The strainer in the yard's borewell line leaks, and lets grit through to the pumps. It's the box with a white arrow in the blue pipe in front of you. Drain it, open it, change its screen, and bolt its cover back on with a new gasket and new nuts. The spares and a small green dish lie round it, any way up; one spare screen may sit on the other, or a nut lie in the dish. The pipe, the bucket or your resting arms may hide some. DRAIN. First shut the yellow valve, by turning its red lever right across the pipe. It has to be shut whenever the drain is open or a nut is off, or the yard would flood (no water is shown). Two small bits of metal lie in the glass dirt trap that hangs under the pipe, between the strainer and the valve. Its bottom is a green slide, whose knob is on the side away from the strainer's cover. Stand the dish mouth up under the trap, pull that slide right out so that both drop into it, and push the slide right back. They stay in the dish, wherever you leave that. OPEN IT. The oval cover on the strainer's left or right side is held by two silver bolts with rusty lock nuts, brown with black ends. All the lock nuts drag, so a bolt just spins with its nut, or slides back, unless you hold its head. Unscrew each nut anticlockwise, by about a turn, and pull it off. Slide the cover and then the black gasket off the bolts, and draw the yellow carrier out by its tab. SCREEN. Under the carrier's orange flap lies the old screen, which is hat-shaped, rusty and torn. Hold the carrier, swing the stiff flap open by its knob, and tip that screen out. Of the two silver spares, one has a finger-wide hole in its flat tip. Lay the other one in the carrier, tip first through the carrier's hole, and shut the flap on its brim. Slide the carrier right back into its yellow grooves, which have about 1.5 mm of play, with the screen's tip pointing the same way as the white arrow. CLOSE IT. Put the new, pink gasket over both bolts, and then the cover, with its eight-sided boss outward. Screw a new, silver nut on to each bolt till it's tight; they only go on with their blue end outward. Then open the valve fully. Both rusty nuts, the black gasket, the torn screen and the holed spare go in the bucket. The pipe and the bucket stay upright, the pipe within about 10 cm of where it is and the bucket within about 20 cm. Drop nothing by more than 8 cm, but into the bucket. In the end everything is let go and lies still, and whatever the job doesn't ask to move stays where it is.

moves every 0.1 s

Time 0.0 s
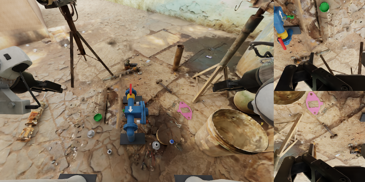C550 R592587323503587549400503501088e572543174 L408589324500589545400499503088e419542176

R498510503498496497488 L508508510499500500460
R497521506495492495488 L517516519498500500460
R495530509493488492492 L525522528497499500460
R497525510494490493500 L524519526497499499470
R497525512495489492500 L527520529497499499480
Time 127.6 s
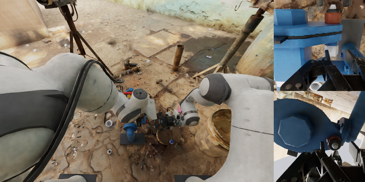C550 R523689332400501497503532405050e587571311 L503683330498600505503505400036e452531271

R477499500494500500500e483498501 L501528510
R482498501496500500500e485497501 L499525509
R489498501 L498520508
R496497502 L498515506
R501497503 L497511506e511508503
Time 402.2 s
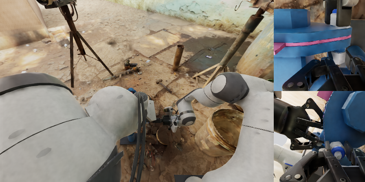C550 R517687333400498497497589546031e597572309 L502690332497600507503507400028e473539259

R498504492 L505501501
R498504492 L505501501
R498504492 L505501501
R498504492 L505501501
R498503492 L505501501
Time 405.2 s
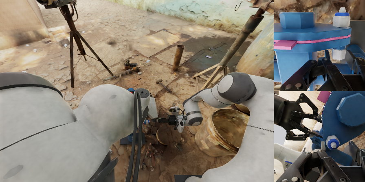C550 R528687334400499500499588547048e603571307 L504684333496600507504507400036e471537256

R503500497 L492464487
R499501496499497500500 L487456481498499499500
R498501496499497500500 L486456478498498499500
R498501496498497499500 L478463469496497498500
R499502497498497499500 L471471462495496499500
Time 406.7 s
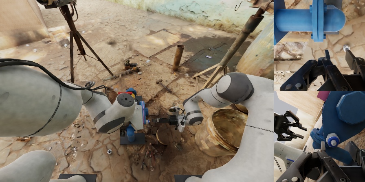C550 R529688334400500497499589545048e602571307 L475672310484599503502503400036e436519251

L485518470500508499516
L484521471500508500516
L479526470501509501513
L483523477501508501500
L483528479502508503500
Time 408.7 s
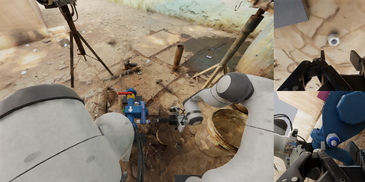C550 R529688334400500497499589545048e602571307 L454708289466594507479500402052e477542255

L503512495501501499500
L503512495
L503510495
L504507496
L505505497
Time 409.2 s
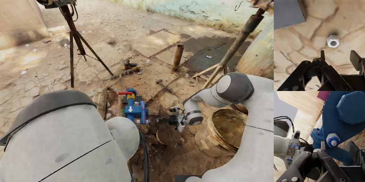C550 R529688334400500497499589545048e602571307 L453711288465593508477500403052e480545255

L505503497
L506502497
L506502497
L504501497
L502501497
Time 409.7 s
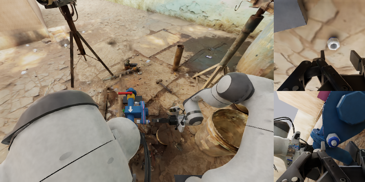C550 R529688334400500498499589545048e602571307 L454711288466594508478500403052e481546255

L500500498
L499500498
L499499499
L499499499
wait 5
L495512501500504500500
L491522502500507500500
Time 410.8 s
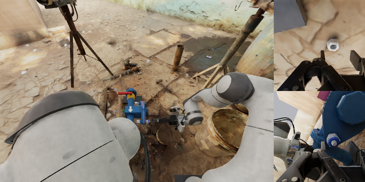C550 R529688334400500498498589545048e602571307 L454712288468594509477501403052e482547256

L487530502499510501500
L487528503499509502500
L489527505499508502500
L493525506499507502500
L496523507499506501500
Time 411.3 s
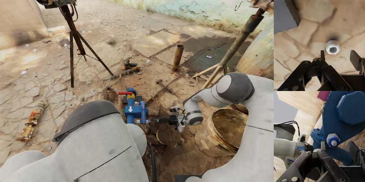C550 R529688334400500498498589545048e602571307 L450720287468594511472501404052e488557258

L497519506499505501500
L498517505499504501500
L498515505498504501500
L499515504498503500500
L499515504498503500500
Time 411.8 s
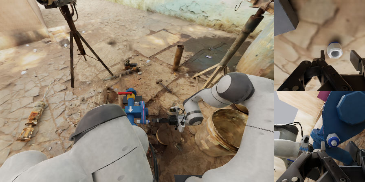C550 R529688334400500498498589545048e602571307 L448724288467594511471501404052e491563259

L498515504499503500500
L498513504499503501500
L499511503499504501500
L501508503499503500500
L502506502499503500500
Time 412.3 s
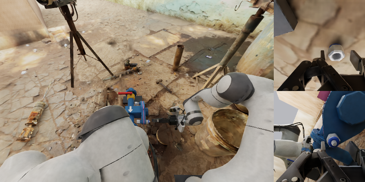C550 R529688334400500498498589545048e602571307 L448726289467594512470501405052e492567261

L502505502498503500500
L501505502498503500500
L501504502
L500503502
L499502501
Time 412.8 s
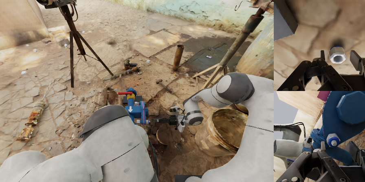C550 R529688334400500498498589545048e602571307 L448727289468594511468500405052e492568262

L499500501500500501460
L500500500500500501460
L500499500500500501460
L500499500500500501461
L499499500500500501468
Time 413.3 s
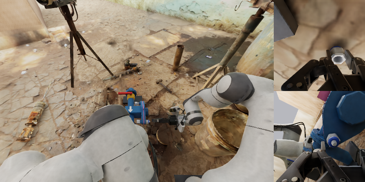C550 R529688334400500498498589545048e602571307 L448728289468594511468500405032e492568262

L499499499500500501468
L499499499500500501468
hold
hold
hold
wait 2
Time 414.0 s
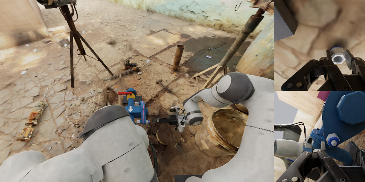C550 R529688334400500498499589545048e602571307 L448728289467594511468500405032e492568262

hold
hold
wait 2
R493483505509501499500 L500481500
R487467510517502498500 L500463500
R484451514523503497500 L502444502499496498490
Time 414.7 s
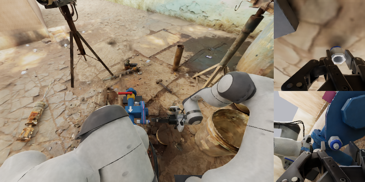C550 R527685335400499498498584554048e601569306 L447724290466593511468500405032e491565260

R485440517526504496500 L505430502496493496490
R491434516527505495500 L509424503492486493490
R500500500500500500500 L500500500500500500490
R500500500500500500500 L500500500500500500490
R500511498497500501500 L499502500
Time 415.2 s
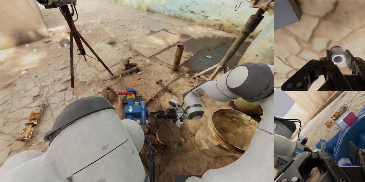C550 R523673338400502498500573568048e598557302 L448717289465593509470498405032e486555259

R500509499
R501505503
R502502505
R502501506
R502501505
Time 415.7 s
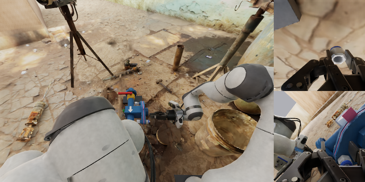C550 R523674337400502498500573568048e599559302 L448717289465593509470498405032e486555259

R502501504
R501501502
hold
hold
hold
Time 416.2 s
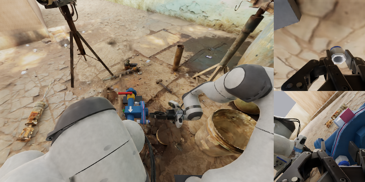C550 R523675338400501499500573568048e599560303 L448718289465593510469498405032e487555259

hold
R501498500
R501498500
R507492512506501500500 L504492497
R513486524513502500500 L507484493
R515483528516502499500 L509480492
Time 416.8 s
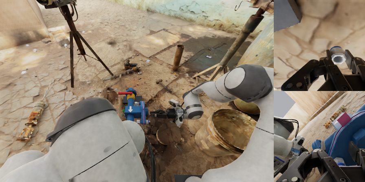C550 R525674342400502500501570572048e600560303 L449717289466593510469499405032e486554257

R516478532519503499500 L511467492
R516474534522503498500 L512456493
R512476527520502498500 L511457494
R506470527522502497500 L513449496
R501464527525503497500 L514443497497499500490
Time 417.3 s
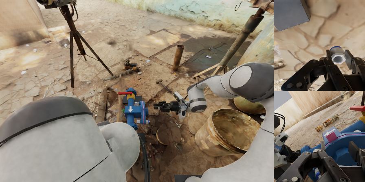C550 R531668353400503503504553584048e601557301 L453707291465593513469501405032e480544250

R491454524528504497500 L516434506496499500490
R484447522529505497500 L520428509495500499490
R475447512529506497500 L522430512492496497490
R469450501529507496500 L524434513489492496490
R465460487528507495500 L522450511486486495490
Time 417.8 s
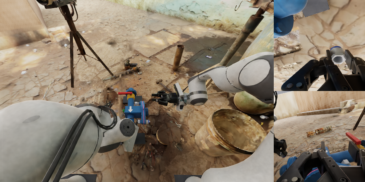C550 R525650361400501507507518598048e597547294 L460682302464592512473502404032e454524243

R463468477527508494500 L521464511485481494490
R470479476521507494500 L516477506486484495490
R470483473520507494500 L514482508487485496490
R470484472520507493500 L514484509487484497490
R472486475518507493500 L514485509489486498490
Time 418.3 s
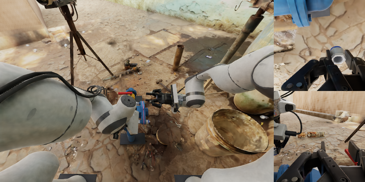C550 R515641355401500512512493599048e592538287 L465674306469595494494491401032e444520248

R480491481534505490500 L515484515488485497490
R489496488550503487500 L517482518487483495490
R496499494562502486500 L519481521486481493490
R498501497568501485500 L520480524485480491490
R498502498570501485500 L522480523485480488490
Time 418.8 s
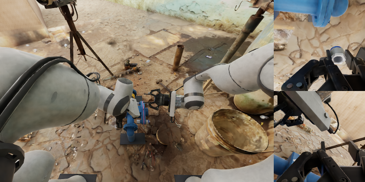C550 R510638351401501513509437577048e589534283 L469668314479595475518479404032e449523251

R497502498571501485500 L523480523486481486490
R497502499572501485500 L524480522486482484490
R497501499572501485500 L525480521487483482490
R496501498572501484500e487490489 L526480521488483480490
R496501498572501484500e486490489 L526480522488484479490
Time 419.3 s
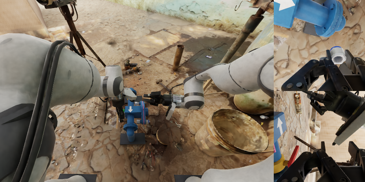C550 R511639351401502514497400497048e588533283 L474661323505592460538461416032e452526258

R496501498551501487500 L526480522490484478490
R497501498530502491500 L526480522491485477490
R498501498515503494500 L527480522493485476490
R499501498508503495500 L528479522494486475490
R499501498505503496500 L527479523496486474490
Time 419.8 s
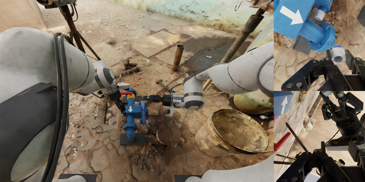C550 R510639351401503514491411456048e587533282 L480655332539581457545442432032e451528265

R498501498504503496500 L527478523498486473490
R498501498503503496500 L526478523500486473490
R498500498502502497500 L526477523501486473490
L525476522503486473490
L524477521504486472490
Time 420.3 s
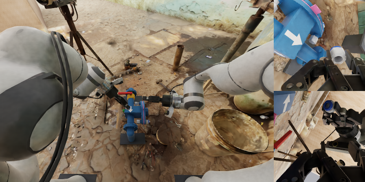C550 R509639350402506517486413453048e585531280 L486650340567567468541430441032e448529270

L523477520505486472490
R501502501 L522477519506486472490
R500502501 L520477519506487474490
R500502501 L518478517507488476490
R499501501 L516479515506490479490
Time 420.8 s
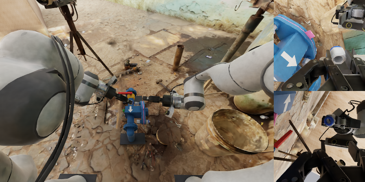C550 R510639350402507517486413453048e585530280 L491645347587547484532423446032e446530273

R499501501 L513482511506493484490
R499501501 L512483510506494486490
R499501501 L512483511506494486490
R499501501 L512482511506494486490
L511483511506494486490
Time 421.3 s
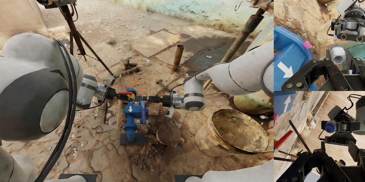C550 R510639350402507517486412454048e585530280 L493643350593537493528420447032e446530274

L511483511506494486490
R500500502 L510484510506495487490
R500499502 L508486508526503489490
R500499502 L507487506546510491490e491499503
R500499502 L506487505561515492490e490498502
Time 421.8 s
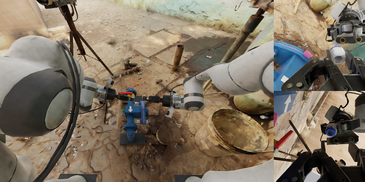C550 R510639350402507517486412454048e585531280 L495642351595531497521429433032e446531276

L506486506568517492490
L505485507571518493490
L506484507573518493490
L507484507573519493490
L507483507574519493490
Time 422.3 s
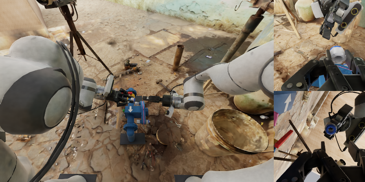C550 R510639350402506517486412454048e585531281 L494643351595531497493512401032e445531277

L507483507553513493490e488495498
L508482507533507493490e488495498
L507481507518502493490
L506481508512500494490
L506481508509499495490
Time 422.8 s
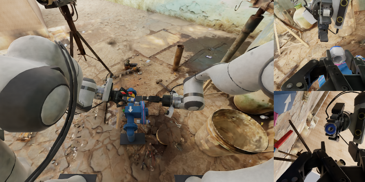C550 R510639350402506517486412454048e585531281 L494643351595530497484543411032e444531277

L507482507507499495490
L506485506505499496490
L504490504503499497490
L501495502
hold
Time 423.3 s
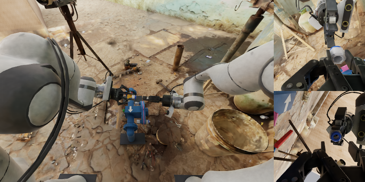C550 R510639350402506517486412454048e585531281 L496638352597526499486548414032e442530276

hold
L500502499
L500502499
L500502499
L500502499
L500502499
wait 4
R490500499
R480499500
R472499501
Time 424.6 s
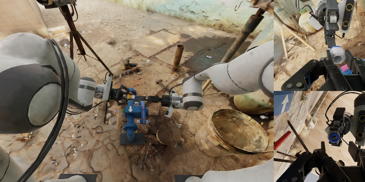C550 R507638350401505516488412453048e585531281 L496639352597526499487548413032e442530276

R470500503
R474503505
R479506507499502497500
R482507509499502497500
R484508510499503497500
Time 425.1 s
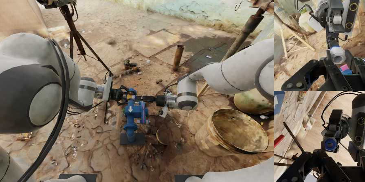C550 R499637349401504515490412453048e583531281 L496639352597526499487548413032e442530276

R485508510499503497500
R486508509499503497500
R487508509499502497500
R487508509499502497500
R487508509499503497500
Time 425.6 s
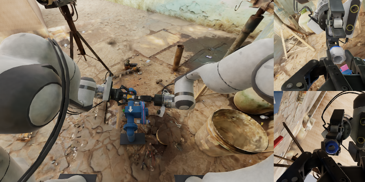C550 R496637350401504515490412453048e582532282 L496639352597526499487548413032e442530276

R489507509499503497500
R490507507499502497500
R493507507499502497500
R494507507499503497500
R495507506499503497500
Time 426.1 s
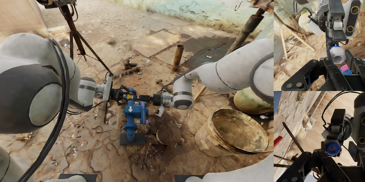C550 R495638351401504515489412453048e581532283 L496639352597526499487548413032e442530276

R495507506499503497500
R495505504500502497460
R497503503500501498460
R499501502500500499460
R501500501500500500465
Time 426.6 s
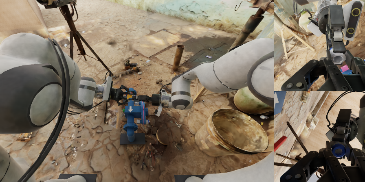C550 R493639352402507517486412454030e580532283 L496639352597526499487548413032e442530276

R501499500500500501470
R501499500500500501470
R501499500500500501470
hold
hold
hold
hold
hold
hold
R501498500
R501498500
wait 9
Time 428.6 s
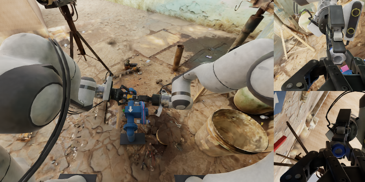C550 R493640352402506517486412454030e580533283 L496639352597526499486548413032e442530276

L499501500500500500516
L499501500500500500516
L499501500500500500516
L500500500500500500510
R500503499 L501499499
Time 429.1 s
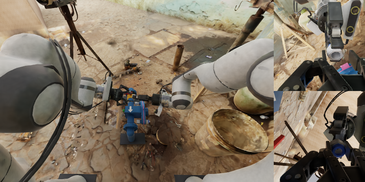C550 R493638352402505517488412454030e580533283 L496639353597526500487548413048e442530276

R500503499 L502498499
R500503499 L502498499
R500503499 L502498499
R500503499 L502498499
R500503499 L502498499
R500503499 L502498499
R500503499 L502498499
R499502499 L494496500
R499501498 L486494500
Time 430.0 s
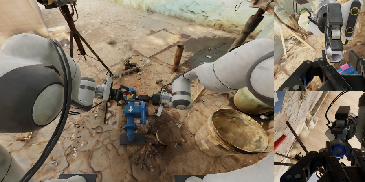C550 R494639352402506517487412454030e580533283 L496639352597526499486548413048e442530276

R514501497501499500490 L480492500
R529501496 L475491499
R536501495502499500490 L476491497
R539508502508497503490 L469493497500502502500
R537514507515495506490 L463494497501503505500
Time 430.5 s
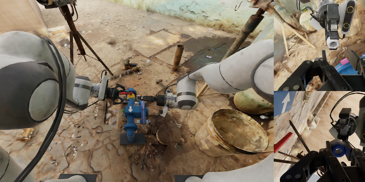C550 R503641352402507517485414451030e584534284 L488638354596527500486548414048e440530276

R528516510516494507490 L465495497501503505500
R525525515515494507490 L478501500502503508500
R524531519515494507490 L492510503503504512500
R525535521515493507490 L502518505504506516500
R519527517511494506490 L505516504503505513500
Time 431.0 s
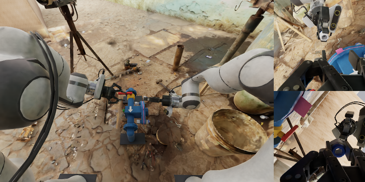C550 R513650357401502512491423437030e591543293 L483640355593538498478550416048e438528275

R520529516509495505490 L507517505503505514500
R521531515509494504490 L505520506503505516500
R525534516509494503490 L505524508504506518500
R521527512507495504490 L504519507502504515500
R522530512507495503490 L504518509502505515500
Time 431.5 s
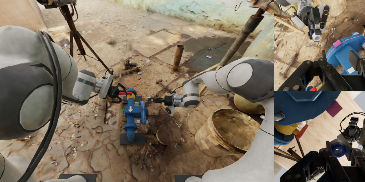C550 R520660363400500509494428431030e596555301 L487645356585552496466550420048e442529273

R523533511507494503490 L504520510502506516500
R526537513507494502490 L504522512502507518500
R521530510506495502490 L503519511501506515500e511507506
R520534510507494502490 L503519512501506515500e513509507
R519538509508493502490 L502519514501507516500
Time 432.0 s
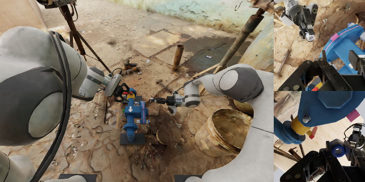C550 R528671369400501506495432427030e599566306 L490650359576565491452546425048e446530274

R520543511509493501490 L501519516502508517500
R515535507508494502490 L500516514501506514500
R504538505512493502490 L502516516501508516488
R494542504517492501490 L502518517501509519488
R490539502516492501490 L501517517501509518491
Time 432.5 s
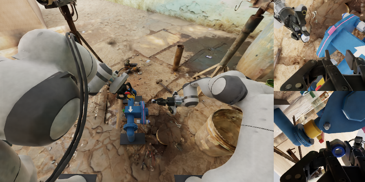C550 R531683373400502502497442419030e600578310 L492653363563576485437539433036e451533275

R490529499527493501490 L504520520502510520500
R493519497538494502490 L504523522502512523500
R497511495547495502490 L504528524503513526500
R500507495551496502490 L505531526503513528500
R501505494537497502490 L504534525504512527500
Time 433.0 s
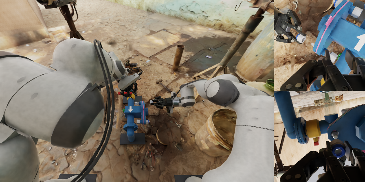C550 R529687374400502500500486401030e600584311 L496659367539590480419523445036e460540278

R502505494522497502490e513510497 L502533524504511525500
R502506493511498501490e513510497 L499530522504509522500
R502507494506498501490 L495522518503506516500e518525510
R502508494504499501490 L494518516502504514500e514521509
R500509493503498501490 L493514514502503512500
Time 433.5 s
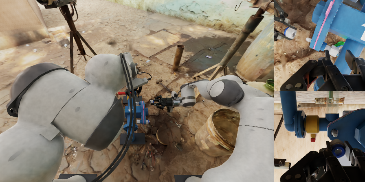C550 R530687374400501499501499400030e603585310 L498667372518596480411508455036e469549280

R499509495 L495513513502503511500
R499506497e509508498 L497513511501503511500
R500503500e510506497 L497514509501503511500
L498514508501503510500
R502499502 L497513507501503510500
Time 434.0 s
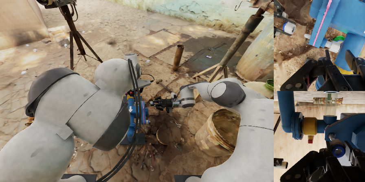C550 R529689373400500498502501400030e605588310 L499670374509598481409500460036e472553281

L496510506499480512500
L495507505497456515500
R498499499e508500496 L493505504497438517500
R498500499e510501496 L494503503496430517500
L496503503497427516500e510512498
